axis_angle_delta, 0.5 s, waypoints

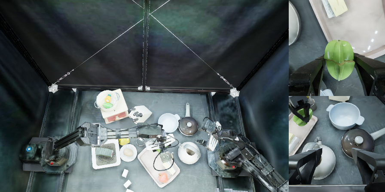R 99 -297 137, 26 66 -70, 91 -42 -6, 59. L 42 -102 70, -15 -13 -98, -33 94 -8, 43. Camera -222 1 1247, 44 0 -90, 2 -100 2

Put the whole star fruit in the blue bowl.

right position: 0.0 0.0 -0.1; rotation: 0.90 -0.43 -0.05 0.5
left position: 8.2 -3.2 3.1; rotation: -0.70 -0.29 0.66 12.3; gripper: 0.0
